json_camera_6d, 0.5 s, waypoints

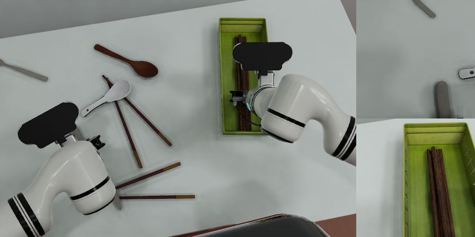R 154 -54 830, 0 -13 99, 100 1 0, 15. L -207 63 790, -27 -6 96, 84 -50 20, 30. Camera 781, 0 -38 -92
{"right": {"position": [0.154, -0.054, 0.830], "rotation": [0.009, -0.992, -0.127, 1.000, 0.009, -0.001], "gripper": 0.015}, "left": {"position": [-0.207, 0.063, 0.790], "rotation": [-0.472, -0.862, -0.186, 0.840, -0.503, 0.204], "gripper": 0.030}}

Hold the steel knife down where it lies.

{"right": {"position": [0.145, -0.070, 0.777], "rotation": [-0.080, -0.987, -0.139, 0.996, -0.086, 0.034], "gripper": 0.021}, "left": {"position": [-0.207, 0.062, 0.802], "rotation": [-0.463, -0.867, -0.184, 0.844, -0.494, 0.206], "gripper": 0.022}}
